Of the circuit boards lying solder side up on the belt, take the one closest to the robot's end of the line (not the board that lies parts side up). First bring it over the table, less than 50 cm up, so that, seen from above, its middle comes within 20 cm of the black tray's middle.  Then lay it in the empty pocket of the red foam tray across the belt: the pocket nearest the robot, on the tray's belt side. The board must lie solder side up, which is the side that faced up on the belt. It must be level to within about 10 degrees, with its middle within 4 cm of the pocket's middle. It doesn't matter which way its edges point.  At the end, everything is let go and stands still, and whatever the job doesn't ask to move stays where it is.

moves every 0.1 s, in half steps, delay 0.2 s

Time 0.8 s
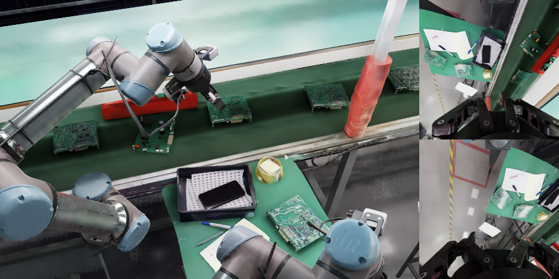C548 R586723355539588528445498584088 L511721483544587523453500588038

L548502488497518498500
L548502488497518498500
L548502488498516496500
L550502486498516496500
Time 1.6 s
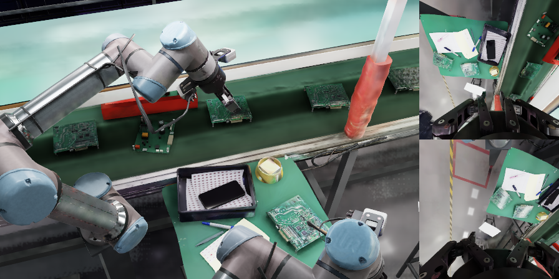C548 R586723355539588528445498584088 L523722480548586514466503594038

L550502486498518496500
L550502486497516495500
L540502488497514498500
L540502488497514498500
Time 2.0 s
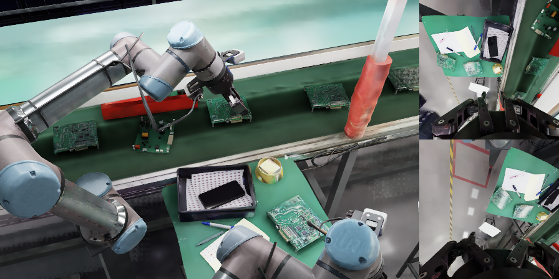C548 R586723355539588528445498584088 L529722478551586510473505596038

L540502488498514496500
L544502487498514496500
L547502486498514496500
L548502485498516496500
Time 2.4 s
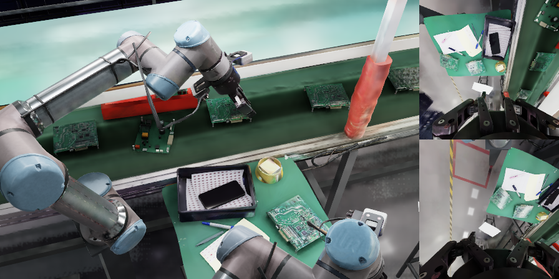C548 R586723355539588528445498584088 L533722477552585506479506597038

L548502485498516496500
L548502485499516494500
L550502486498516493500
L540500488498512496500
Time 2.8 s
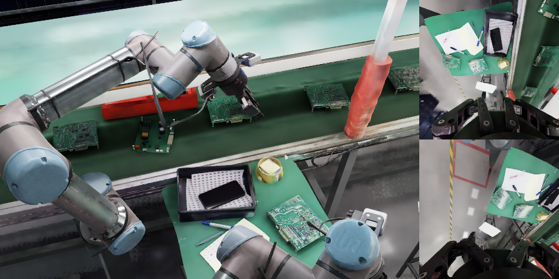C548 R586723355539588528445498584088 L539723475554584502485507599038

L541500487498512496500
L541500487498512496500
L542502485499514494500
L545502485498516493500
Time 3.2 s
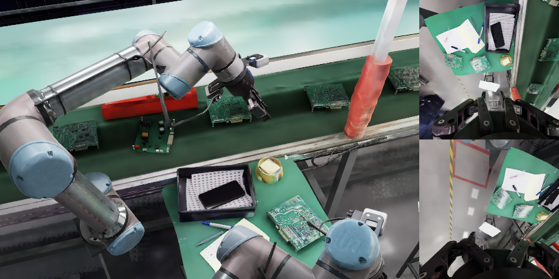C548 R586723355539588528445498584088 L544723474555583498490508599038

L547502483498516493500
L549502483498516493500
L549502483498516493500
L549502483499516494500
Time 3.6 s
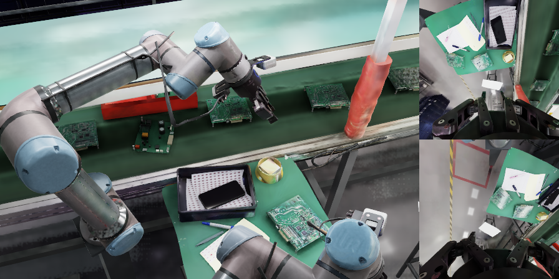C548 R586723355539588528445498584088 L549724472557582494497510599038

L540502486499512494500
L540502486499512494500
L540502486499512494500
L542502485499514494500
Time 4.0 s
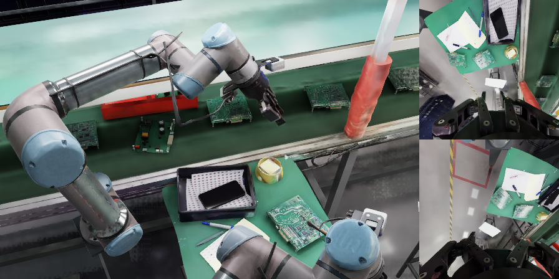C548 R586723355539588528445498584088 L555724470559580490503510599038

L545502485499514494500
L547502483498514493500
L549502483498516493500
L549502483498516493500
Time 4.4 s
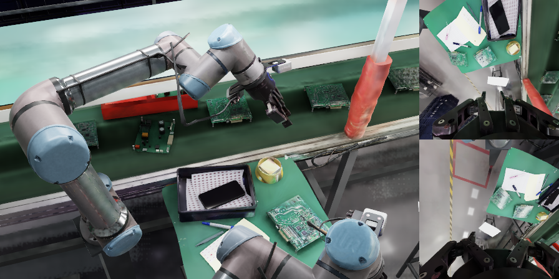C548 R586723355539588528445498584088 L560724468560579487508510599038

L549502483499516492500
L540502486499512494500
L540502486499512494500
L538502484499512494500
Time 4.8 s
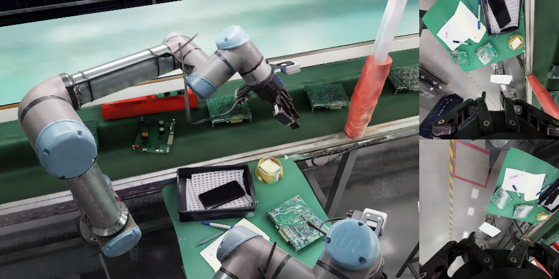C548 R586723355539588528445498584088 L565725466561577482515511598038

L542504483499514492500
L545504482499514492500
L548504482499514492500
L548504482499514492500
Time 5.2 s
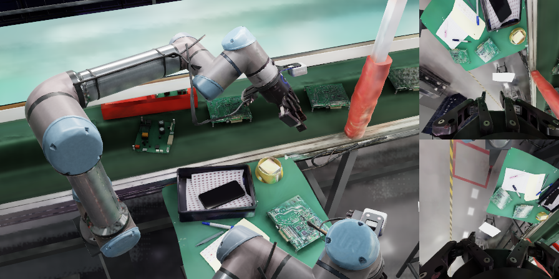C548 R586723355539588528445498584088 L570725465562575479520511597038

L548504482499514492500
L548504482499516492500
L538502484499512492500
L538502484499512492500
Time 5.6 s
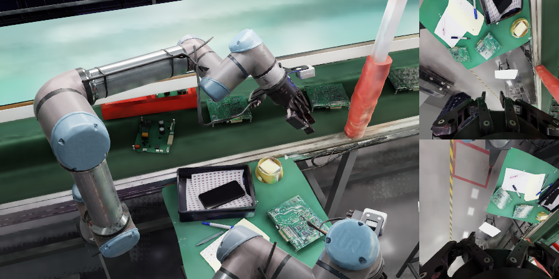C548 R586723355539588528445498584088 L575726462563573475526511596038

L538502484499512492500
L542504483499514492500
L545504482499514492500
L546504481500514490500
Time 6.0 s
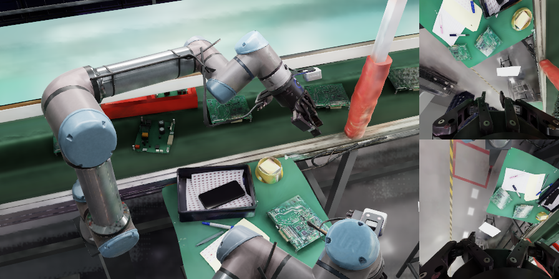C548 R586723355539588528445498584088 L580726461564571471531510594038

L546504481500514490500
L547504479499516489500
L546504481499516489500
L546506481499516489500
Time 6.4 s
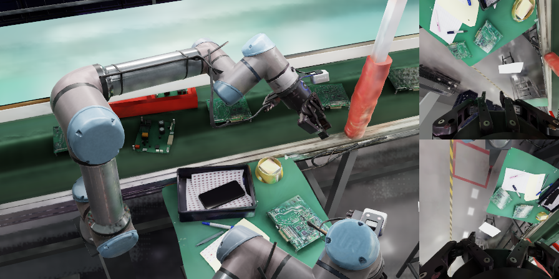C548 R586723355539588528445498584088 L585727458565568467537509592038

L546506481499514489500
L546506481499514489500
L547506479499514489500
L547506479499516489500
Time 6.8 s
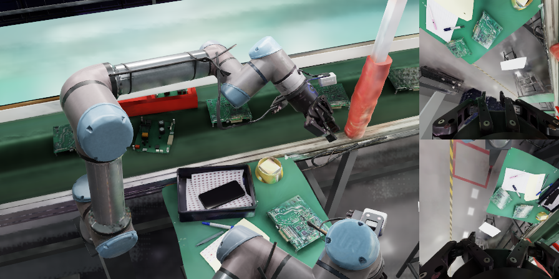C548 R586723355539588528445498584088 L591727456566565463543508590038

L547506479500516487500
L547506479500516487500
L539504483500514490500
L539504483500512490500
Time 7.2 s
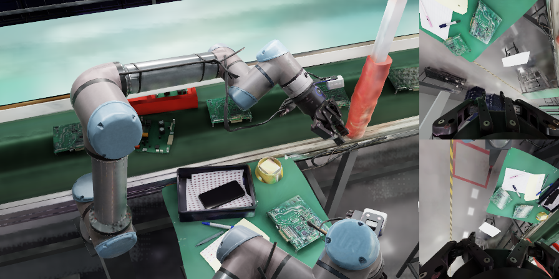C548 R586723355539588528445498584088 L596728454567562458549506587038

L541506481499514489500
L542506480500514487500
L543508478498514486500
L545508479498516486500
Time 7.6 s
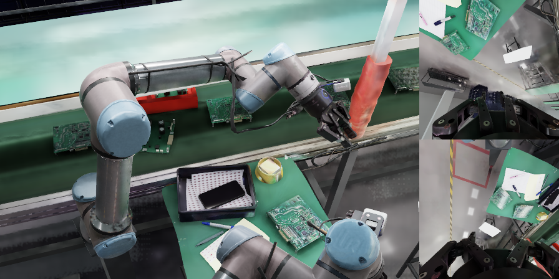C548 R586723355539588528445498584088 L601729452567559454554504584038

L546508478500516484500
L542506480500514487500
L542508480501514486500
L542508480500516484500
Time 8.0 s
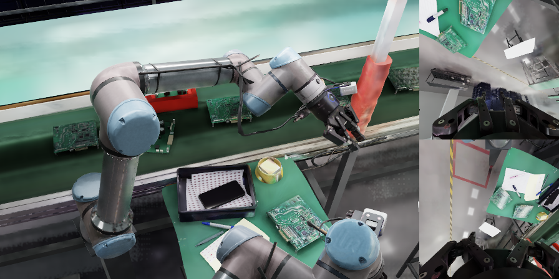C548 R586723355539588528445498584088 L606730449567554450559501580038

L543508478500516484500
L544510477500516484500
L544510477500516484500
L543510475500516484500
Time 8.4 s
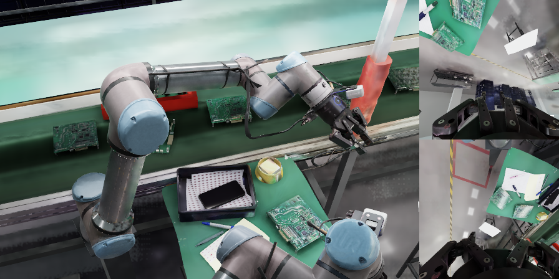C548 R586723355539588528445498584088 L611731447567550446564497577038

L543510475499518482500
L543510475499518482500
L543512475499518479500
L543512475499518479500
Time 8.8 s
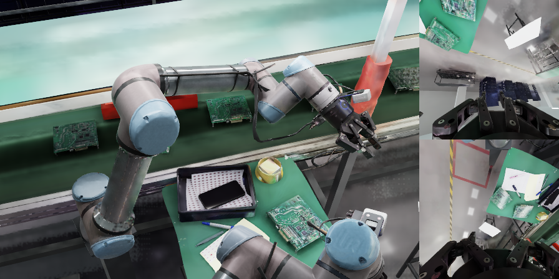C548 R586723355539588528445498584088 L617732444567545441569492572038

L543512475499518479500
L532510479500514484500
L532512479499516482500
L532512479501516480500
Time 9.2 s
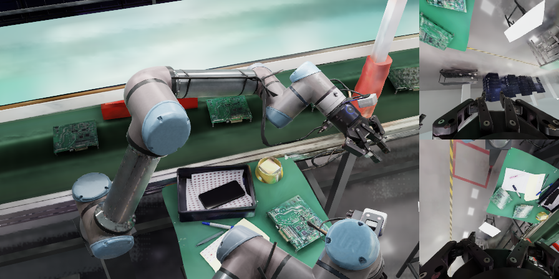C548 R586723355539588528445498584088 L622733441566539436573487567038

L534514476500518477500
L536516475500520474500
L529514480501516480500
L529516477500518477500
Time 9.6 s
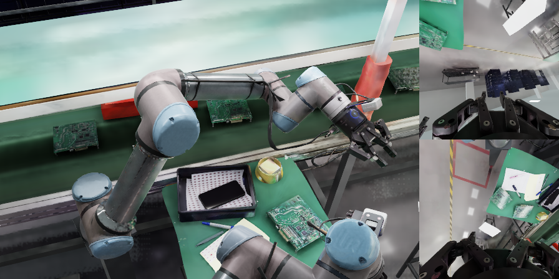C548 R586723355539588528445498584088 L625735439564534432576480562038

L529516477499518476500
L531518474500522472500
L526518477500520474500
L526520474500522472500
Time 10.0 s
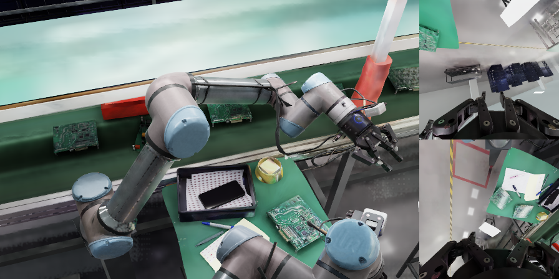C548 R586723355539588528445498584088 L629737436562528427578473556038

L524524473501524467500
L521524473499524466500
L517528473500526462500
L512532472499528456500
